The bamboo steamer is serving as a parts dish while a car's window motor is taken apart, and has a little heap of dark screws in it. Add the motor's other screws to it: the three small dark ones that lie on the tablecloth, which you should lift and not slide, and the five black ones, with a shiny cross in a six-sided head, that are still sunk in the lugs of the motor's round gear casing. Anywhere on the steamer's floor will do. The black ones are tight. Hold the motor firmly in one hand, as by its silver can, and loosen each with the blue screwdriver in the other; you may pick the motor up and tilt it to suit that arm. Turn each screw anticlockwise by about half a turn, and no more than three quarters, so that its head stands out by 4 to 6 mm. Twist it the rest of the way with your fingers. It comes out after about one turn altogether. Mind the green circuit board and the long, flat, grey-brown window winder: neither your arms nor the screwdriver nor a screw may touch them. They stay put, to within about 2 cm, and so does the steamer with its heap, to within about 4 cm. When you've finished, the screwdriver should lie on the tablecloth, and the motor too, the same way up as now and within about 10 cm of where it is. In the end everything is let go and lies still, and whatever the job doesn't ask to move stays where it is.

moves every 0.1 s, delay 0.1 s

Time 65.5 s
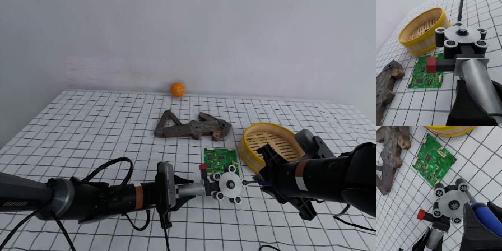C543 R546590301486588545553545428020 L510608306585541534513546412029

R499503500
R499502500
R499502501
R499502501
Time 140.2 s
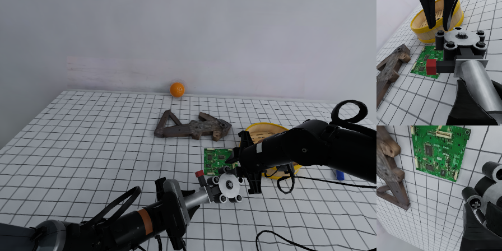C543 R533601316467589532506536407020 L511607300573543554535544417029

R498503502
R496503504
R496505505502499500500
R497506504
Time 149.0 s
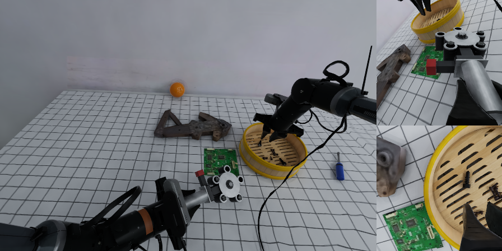C543 R570606345497598521588513454020 L511607300573542554535544418029

R460494431501539518500
R460493432503537520500
R460494432503534521500
R460495433502531524500
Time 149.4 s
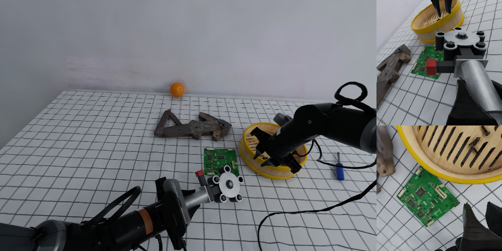C543 R556606321488596526557528423020 L511607300573542554535544418029

R460495433502529527500
R464499445500523525500
R468503457499518523500
R477507477500510515500
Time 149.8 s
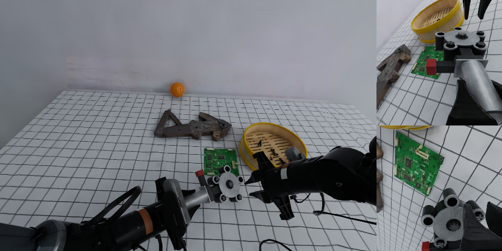C543 R544607302471590532525539411020 L511607300573542554535544418029

R485508491501505508500
R491504499501501503500
R495501500
R497501499
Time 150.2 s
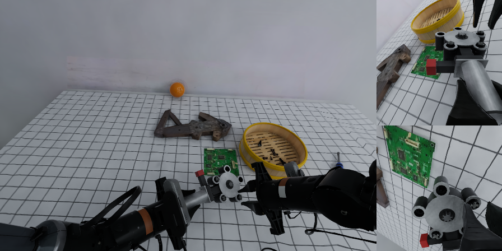C543 R540608300467588535518542411020 L511607300573542554535544418029

R498501499
R498501499
R498501499
hold
hold
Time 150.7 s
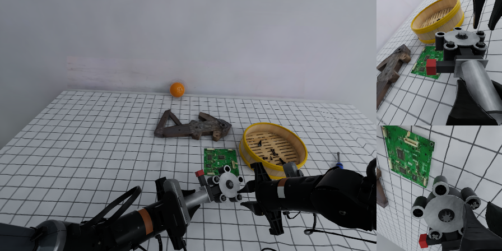C543 R540609300467588534519541411020 L511607300573542554535544418029

hold
hold
R498502502
R497505503499501500500
R496506504
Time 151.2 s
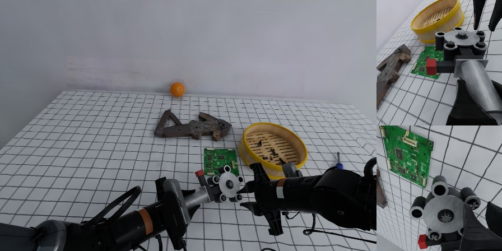C543 R540610300467588533518540410020 L511607300573542554535544418029

R496506504
R496505504
R496504504
R498503503501500501480
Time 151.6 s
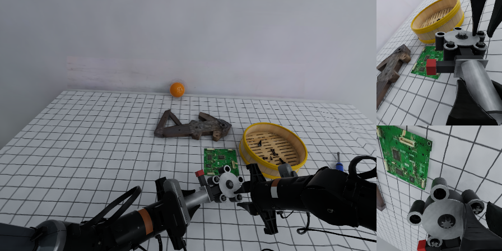C543 R538612301467589533517540410020 L511607300573543554535544418029

R499501502501500500480
R501501501500500500490 L501498500
R501501500500500500490 L501498500
R501501500500500500490
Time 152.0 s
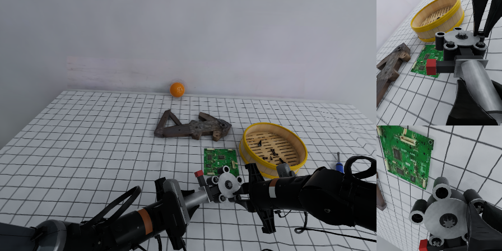C543 R538612301467588534518541410011 L511608300572543554535544417029

R501500499505488495490
R501500499509476491490
R501499499515462486490
R501499499518455483490
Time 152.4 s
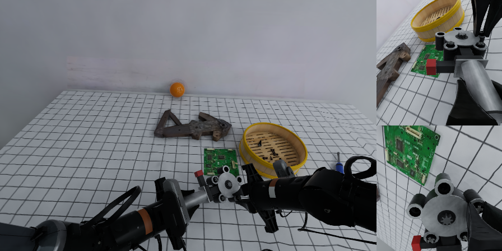C543 R538612301467589533541545420011 L510608300572543554535544417029

R501498499520451481490 L501498500
R502496499521450481490 L501497500
R502496500521449481490 L501497501
R502496500521449482490 L501497501
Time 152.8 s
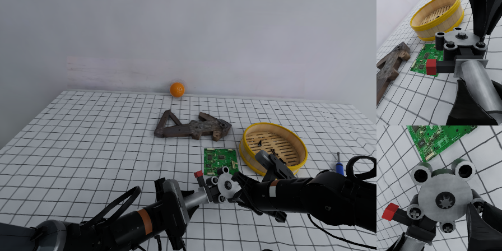C543 R538612301468589533585543468011 L510608300572544554535544417029

R501496499521449481490 L501497501
R501496499521449481490 L501498500
R501495499521449481490 L501498500
R501495499520448481490 L501498500
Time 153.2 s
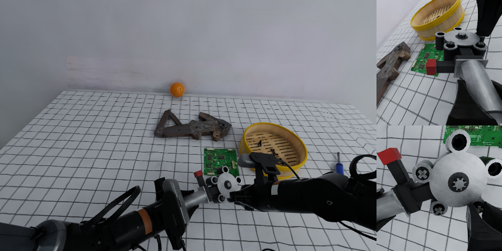C543 R538612301468589534593522530011 L510608300572544554535544417029

R500495498520448481490 L501498500
R500495499520448481490 L501498500
R500495499520449482490
R500495498520449482490
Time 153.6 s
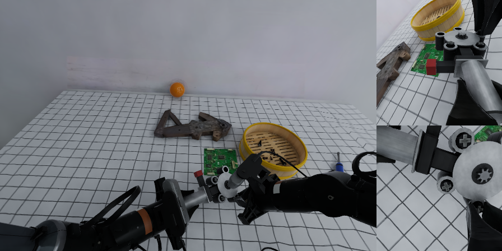C543 R539612301468588534560491579011 L510608300572543554535544417029

R499496498519449481490
R499496498519448481490
R499496498520448480490
R499497498520447480490
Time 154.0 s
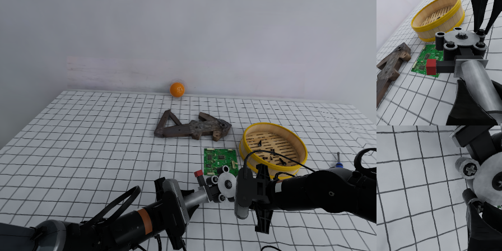C543 R539611301467588535503464593011 L510608300572543554535544418029

R500496497513464486490
R500495496506481493490
R501492495501494498490
R503489494
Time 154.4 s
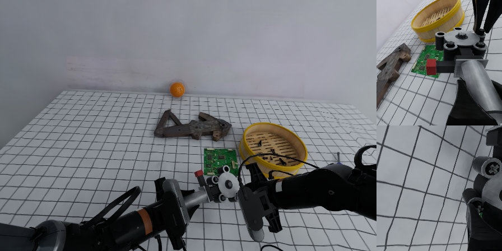C543 R539611301467588535471456585011 L511607300573543554535544418029

R504485493
R505481492 L499502501
R506479491 L499503501
R506479491 L498503501
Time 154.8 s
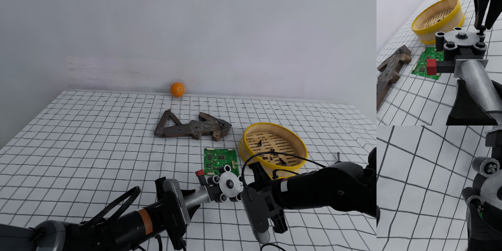C543 R540607300467588535469455584011 L511607300573542554535544418029

R504484493 L499503500
R503490495 L499504500
R502494498 L499503499
R502495499 L499503500
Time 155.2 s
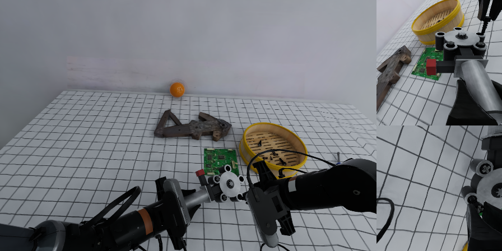C543 R541604298466588533469456584011 L511606300573542554535544418029

R502495499 L499503500
R502495499 L499503500
R501496499 L499503500
R501497500 L499502500
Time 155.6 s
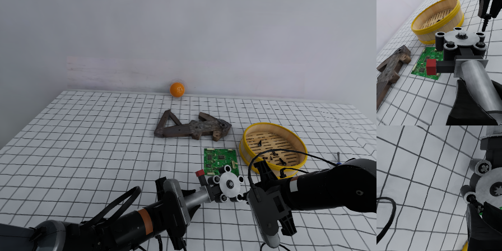C543 R541603297466588534469456584011 L511607300573542554535544418029

hold
hold
hold
hold
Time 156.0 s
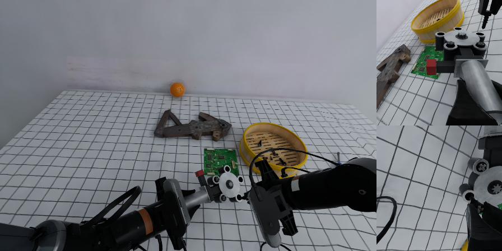C543 R541603298466588534469456584011 L511607300573542554535544418029

R501492501
R503484503
R515481514494519502490
R527483525489537504490
R539491535485553506490
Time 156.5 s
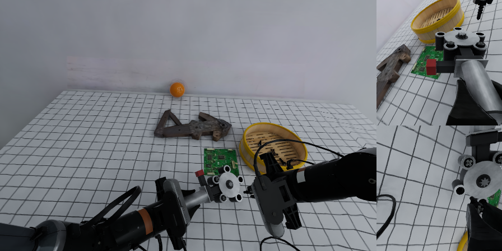C543 R545596302469588536487459590011 L511607300573542554535544418029

R545500540483559507490
R548505543482561508490
R548505544483561509490
R549505545485561510490
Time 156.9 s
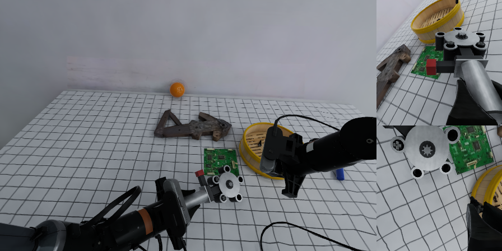C543 R561595316486593535553477582011 L511607300573542554535544418029

R550505546487562510490
R550505546488561511490
R551505546490561511490
R550507545492559511490
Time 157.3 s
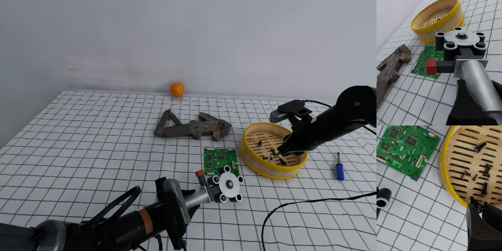C543 R578595332497596529596495527011 L511607300573542554535544418029

R550508545494559511490
R539518535495546509490
R529528526497533507490
R515540514498517503490
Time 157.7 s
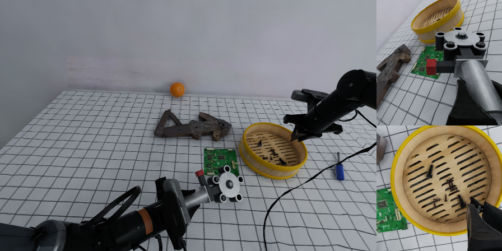C543 R591599344501597524595506470011 L511607300573542554535544418029

R507545509500507500490
R502541505
R501535503
R500522503500499499514
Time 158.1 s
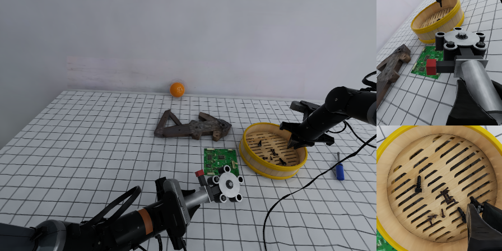C543 R593610345502597523593507463011 L511607300573542554535544418029

R500513502500499499509
R499508502500498499505
R499508501
R499508501
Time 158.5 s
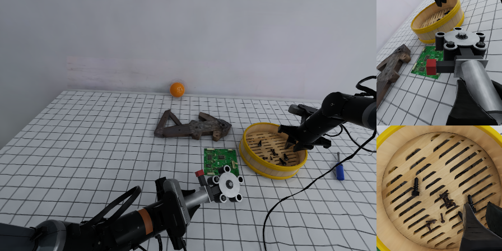C543 R593612346502597524593507463020 L511607300573542554535544418029

R499508501
R499506500
R499504500
hold
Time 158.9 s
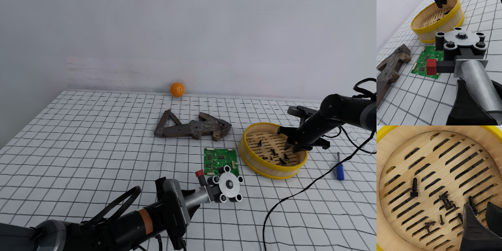C543 R594613346502597524593506464020 L511607300573542554535544418029

hold
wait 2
R496492497500502501500
R492483495500503501500
R471477481501512505500
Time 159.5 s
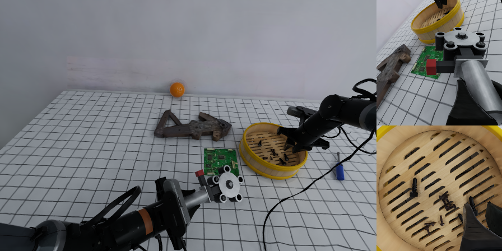C543 R593613346503597523593506464020 L511607300573542554535544418029

R451473467502520509500
R437475458502524512500
R433479456503525514500
R433481457504524516500
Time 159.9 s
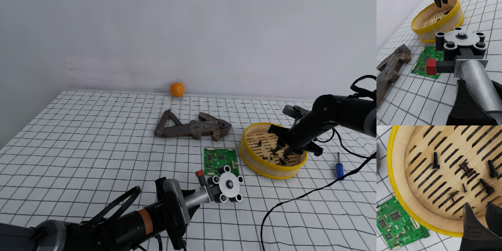C543 R574606334498597525582516445020 L511607300573542554535544418029

R433481458505523517500
R433480459504521519500
R433481459503520521500
R433481459501519523500
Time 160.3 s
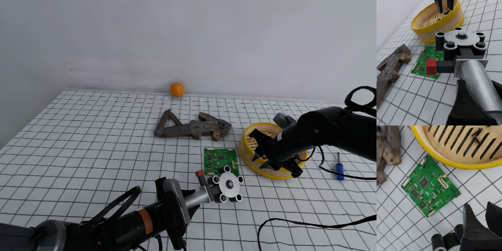C543 R550601320486594531563532429020 L511607300573542554535544418029

R433482458499518524500
R442488466497515521500
R450494474496513519500
R468501487498509512500
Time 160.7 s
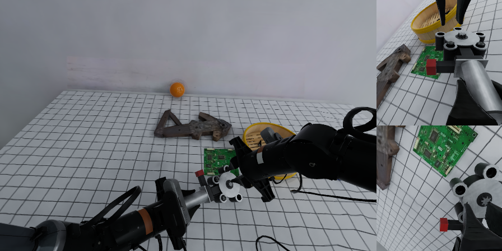C543 R529598308470590532542543420020 L511607300573542554535544418029

R481506496499505506500
R492506501
R497504501
hold
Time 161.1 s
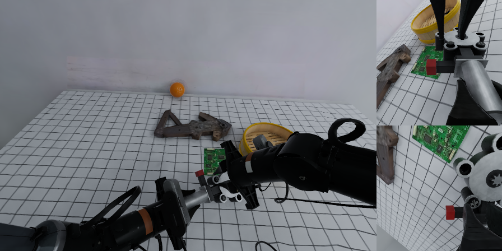C543 R524599308467588534536545418020 L511607300573542554535544418029

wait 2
R498504501
R497508502
R497509503
R497509503
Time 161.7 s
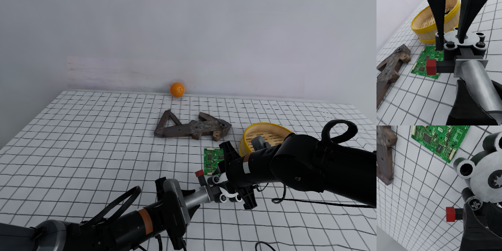C543 R524601308467588533536544418020 L511607300573542554535544418029

R497507503
R498506503
R499504501500501500481
R500503501500501500481
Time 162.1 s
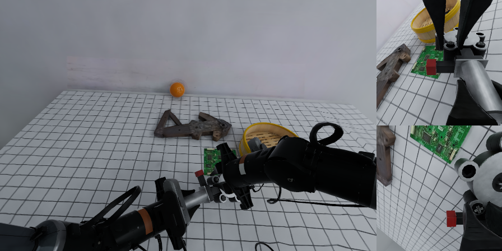C543 R523603309467588534535544418012 L511607300572543554535544418029

R500502500500500500489
R501502500500500500489
R501501500500500500489
R501501500504488495490
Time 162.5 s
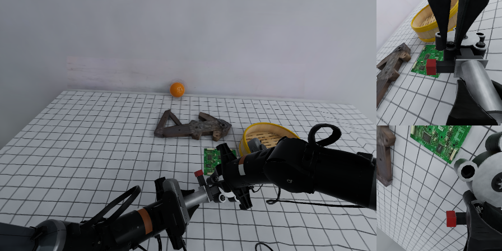C543 R523603309467588534535545418011 L510608300572543554535544417029

R501500500509477491490
R501499499515463486490
R501499498518455483490
R501497499519451482490 L501498500
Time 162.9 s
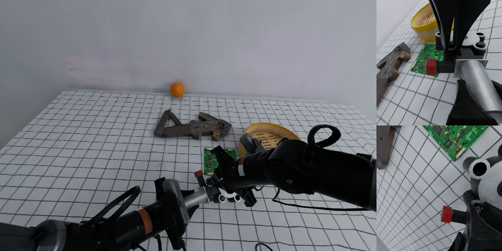C543 R523604309468588534568547443011 L510608300572544554535544417029

R502496499520450481490 L501497501
R502496499520450481490 L501497501
R501496498520450481490 L502497500
R501496498520450482490 L501497500
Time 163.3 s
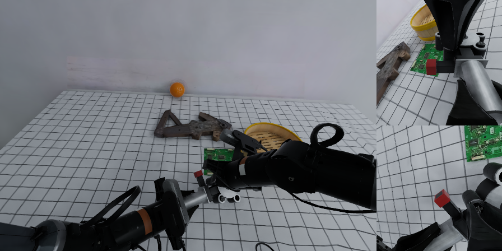C543 R523603309468588534594534501011 L510608300572544554535544417029

R502496498519450482490 L501497500
R502496498519450481490 L502498500
R501496498520450481490 L502498500
R501496497519450481490 L501498500
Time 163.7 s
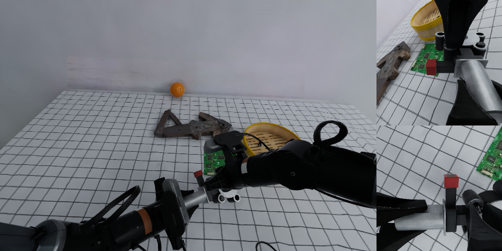C543 R523603309467588535580507559011 L510608300572544554535544417029

R501496497519450481490 L501498500
R501496498519450481490 L501498500
R501496498519450481490
R501496498519449480490
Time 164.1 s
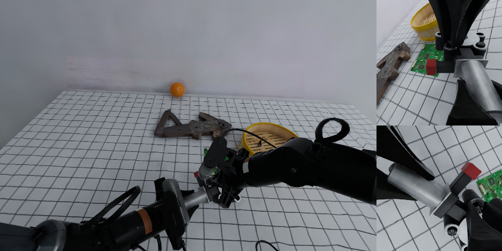C543 R523603309467587535533476591011 L510608300572543554535544417029

R501497498519449480490
R500498497519449480490
R500498498519449480490
R501497497512466486490
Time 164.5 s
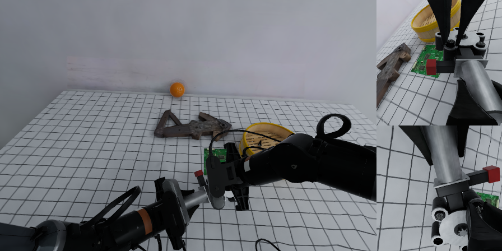C543 R523602309466587535472455585011 L510608300572543554535544418029

R502496497505483492490
R503493496500495497490
R504489495
R506485493
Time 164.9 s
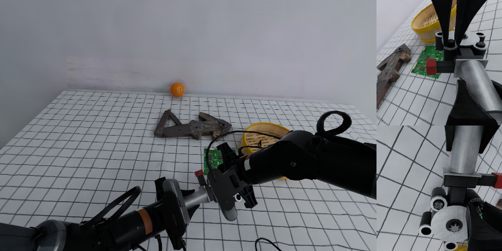C543 R523601309467588534457453577011 L511607300573542554535544418029

R507481492
R507479491
R508478491
R505483494
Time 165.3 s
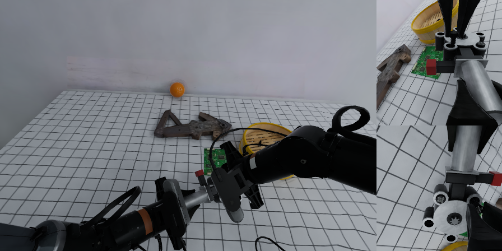C543 R525597306467589533455455577011 L511607300573542554535545418029

R503487496
R501491498
R501491499
R501492499
